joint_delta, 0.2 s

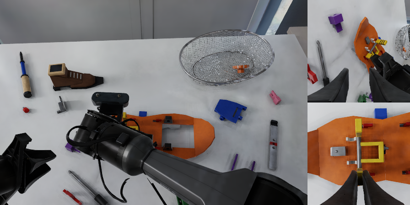R joints 56 130 -107 -23 61 69, 357 66 82, 40 -7 -92, -10 -99 3, 8. L joints 7 73 -28 -71 41 14, 277 208 151, 54 -51 -67, 49 -46 74, 28. Camera 83 -6 643, 56 -2 -83, -3 -100 0

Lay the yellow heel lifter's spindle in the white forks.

R504492497498486501492 L500500500500500500501
